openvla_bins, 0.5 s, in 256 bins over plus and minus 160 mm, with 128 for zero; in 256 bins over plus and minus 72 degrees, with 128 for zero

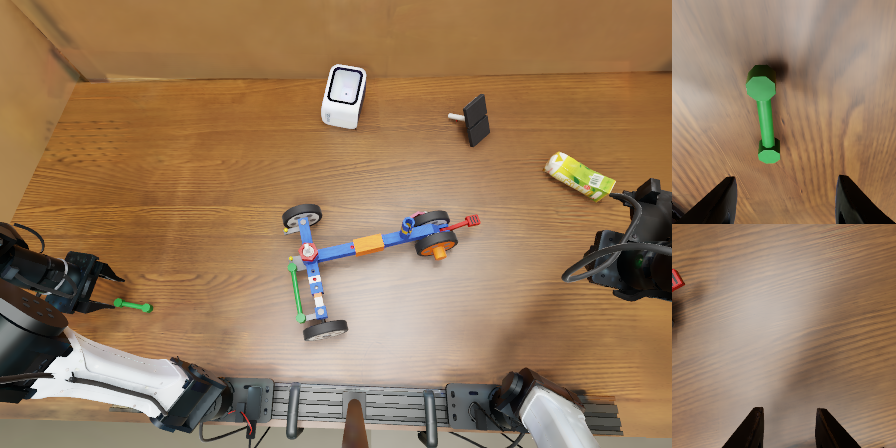R 374 54 521, 13 6 99, 96 24 -14, 26. L -428 131 700, 31 40 86, 22 -91 35, 45. Camera 748, -5 -38 -92

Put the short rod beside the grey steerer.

128 128 128 128 128 128 67 128 128 128 128 128 128 115
